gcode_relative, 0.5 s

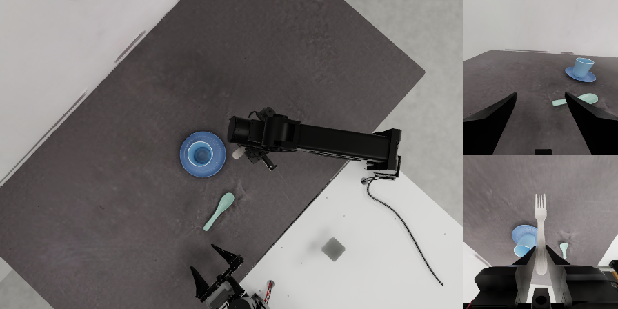R 366 -30 159, 14 24 -96, -98 16 -10, 18. L 231 283 96, 96 -5 -27, -3 -100 6, 88. Camera 340 51 1092, 4 -5 -100, -73 -68 0

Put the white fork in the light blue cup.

T1 G91 G1 X65.3 Y53.0 Z59.3 A36.2 B6.5 C-5.7 S0.0
